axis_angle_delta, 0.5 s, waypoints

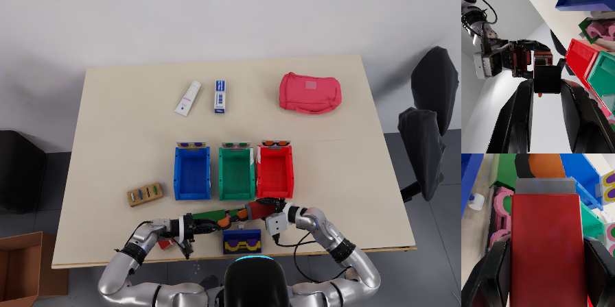R 259 -51 121, 29 80 -53, 75 15 64, 46. L 207 87 124, 11 -97 -20, 63 22 -74, 21. Camera 33 38 1035, 41 0 -91, 0 -100 0

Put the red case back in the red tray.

right position: 0.0 0.0 0.0; rotation: 0.80 0.49 -0.36 0.3; gripper: 0.0
left position: 0.9 -0.5 0.6; rotation: 0.58 0.35 -0.73 7.8; gripper: 0.0
